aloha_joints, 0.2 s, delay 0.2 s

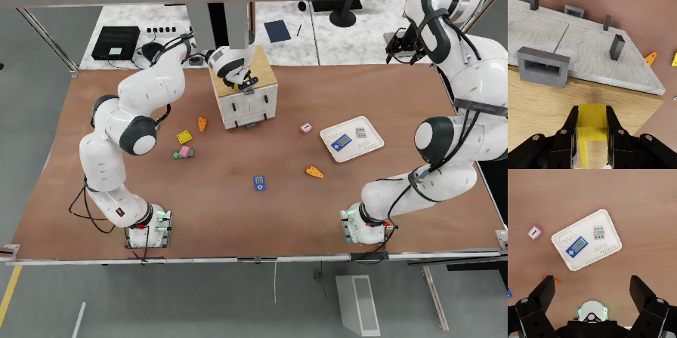R joints 0 -7 -6 -94 0 86 0, 501 -577 484, -3 0 -100, -10 -100 0, 88. L joints -45 24 0 -82 21 109 97, 561 89 321, 30 19 -94, -52 86 1, 30. Camera -274 -8 1192, 41 1 -91, -1 -100 -2
[-0.789, 0.415, -0.005, -1.428, 0.368, 1.910, 1.697, 0.34, 0.006, -0.126, -0.110, -1.641, -0.004, 1.498, 0.000, 1.00]

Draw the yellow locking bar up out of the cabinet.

[-0.793, 0.414, 0.004, -1.439, 0.368, 1.924, 1.698, 0.00, 0.006, -0.126, -0.110, -1.641, -0.004, 1.498, 0.000, 1.00]
